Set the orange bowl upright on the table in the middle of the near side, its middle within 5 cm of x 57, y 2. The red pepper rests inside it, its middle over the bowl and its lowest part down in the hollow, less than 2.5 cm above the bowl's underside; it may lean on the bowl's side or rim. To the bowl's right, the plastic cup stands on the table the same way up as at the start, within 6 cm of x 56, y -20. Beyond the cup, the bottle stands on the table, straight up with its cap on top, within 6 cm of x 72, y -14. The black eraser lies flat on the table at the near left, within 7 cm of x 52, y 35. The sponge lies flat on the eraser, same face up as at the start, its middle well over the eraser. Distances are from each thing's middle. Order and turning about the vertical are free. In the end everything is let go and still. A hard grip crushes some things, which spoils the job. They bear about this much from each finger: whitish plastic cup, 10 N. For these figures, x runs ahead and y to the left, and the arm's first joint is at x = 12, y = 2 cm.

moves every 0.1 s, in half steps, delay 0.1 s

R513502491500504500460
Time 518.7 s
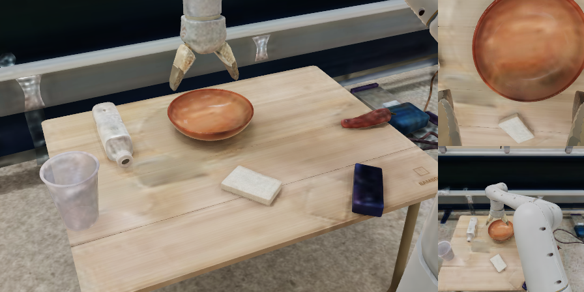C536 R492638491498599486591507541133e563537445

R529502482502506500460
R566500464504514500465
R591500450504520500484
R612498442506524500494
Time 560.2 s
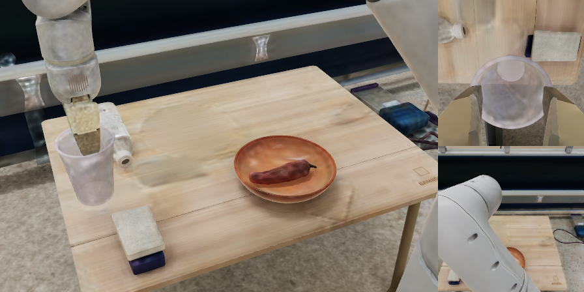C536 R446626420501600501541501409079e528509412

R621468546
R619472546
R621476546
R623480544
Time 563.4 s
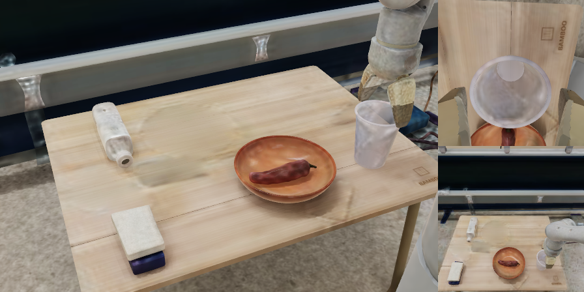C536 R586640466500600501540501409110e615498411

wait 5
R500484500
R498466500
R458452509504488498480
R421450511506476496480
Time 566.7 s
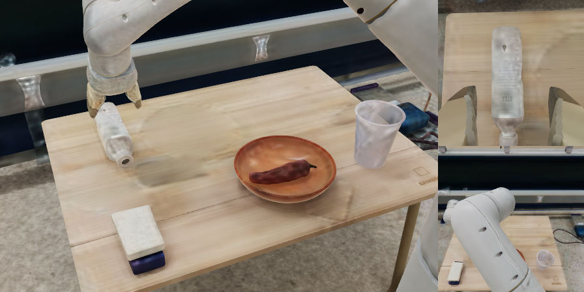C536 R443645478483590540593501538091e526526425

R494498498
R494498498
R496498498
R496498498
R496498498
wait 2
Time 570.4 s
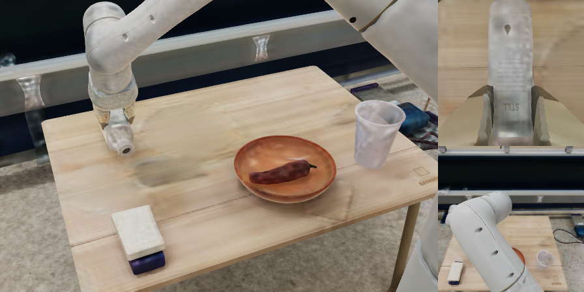C536 R442653477483590539592500539050e522530426

R494490500
R492490501
R492490501
R494492500
R496496500
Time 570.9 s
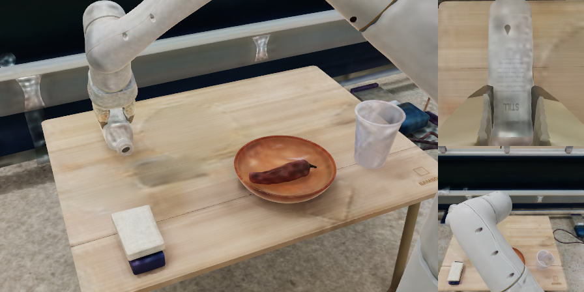C536 R442652477483590539592500539050e523530426

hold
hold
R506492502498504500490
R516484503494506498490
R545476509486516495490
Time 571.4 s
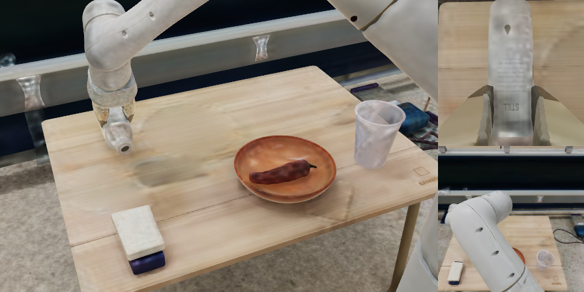C536 R442652477483591539593501538050e523530426

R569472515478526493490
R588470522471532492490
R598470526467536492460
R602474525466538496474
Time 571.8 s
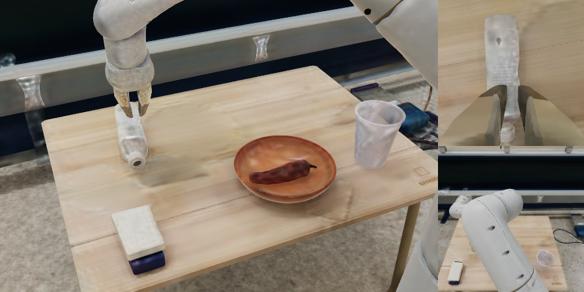C536 R457646478495597523598501519018e532528430

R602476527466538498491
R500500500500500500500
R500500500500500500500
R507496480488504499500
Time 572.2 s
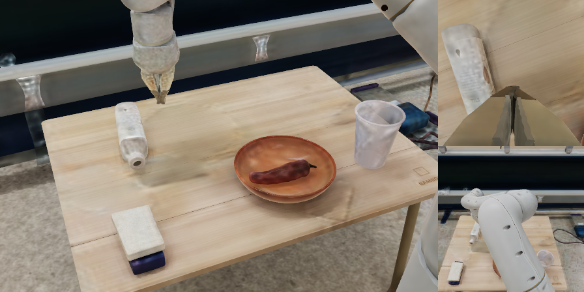C536 R467642480498599510600501505000e541528435

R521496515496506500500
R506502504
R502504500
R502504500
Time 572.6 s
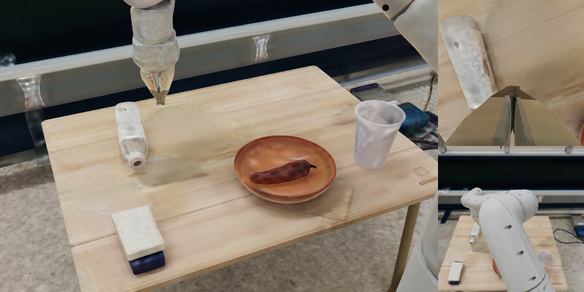C536 R468642480498600507600502503000e541527434

R502504500
R494504498506498500540
R484504497512494499540
R461502491524484500540
R443500488534478502540
R435502480538476503540
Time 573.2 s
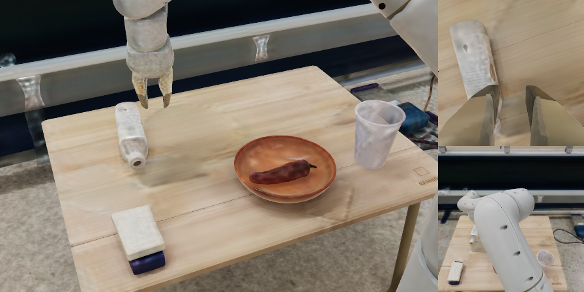C536 R464643480497598520600501509051e537526432

R433506480538476505531
R453510483526480504515
R471514486514488501500
R490508497506496500500
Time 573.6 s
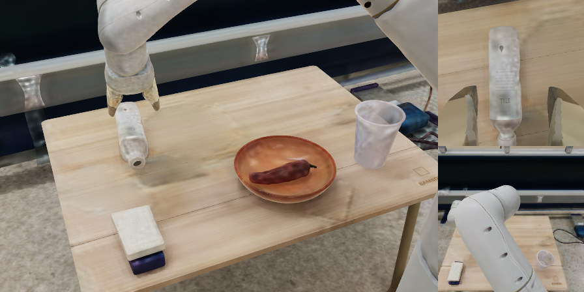C536 R453645478489591540597501523089e530523426

R496504496
hold
hold
R500516498502496500500
R498530496
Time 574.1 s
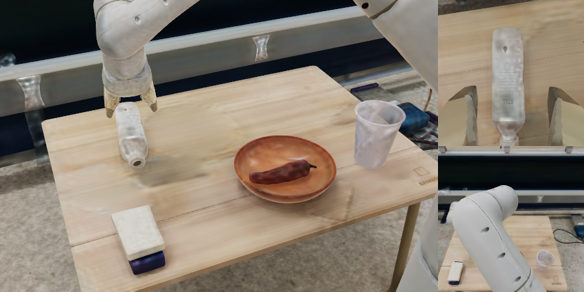C536 R452645478489590542597501524089e528523425

R500554494
R498570494
R502562496
R502544498
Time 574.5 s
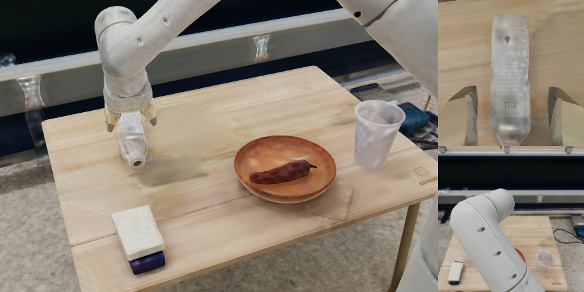C536 R451656477488590542597501526089e524528426

R500526502500498500460
R500516500500498500460
R500508502502500500460
R500502502502500500460
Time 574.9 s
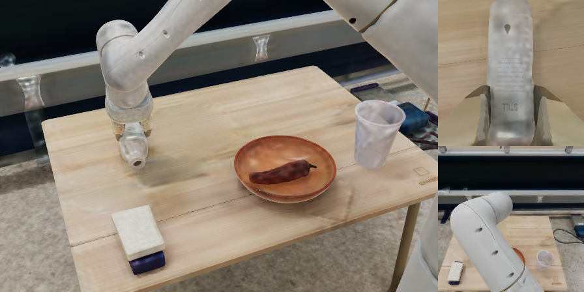C536 R451661477488590542596501526054e522531426

R502502500500500500460
R502502500500500500460
R502502500500500500460
hold
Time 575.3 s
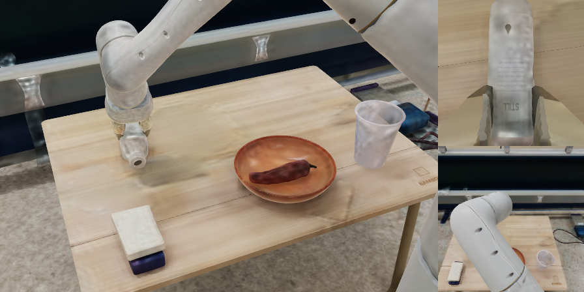C536 R451661477487590542596501526051e522530426

R502496500
R502488500
R500472500
R498456502
R496454502
R498462502
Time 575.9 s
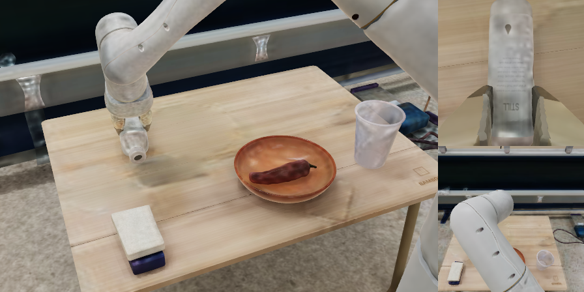C536 R452656477488590542596501526051e524528426

R498478500
R498488500
R500494500
R500494500
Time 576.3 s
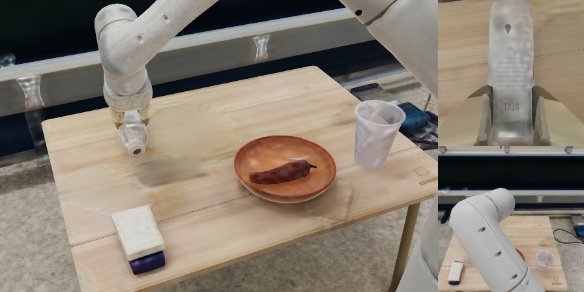C536 R452653477488590542596501526051e525526425

R498494502
R500496502
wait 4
R506492502496502498490
R514484503494506498490
R539476509486514497490
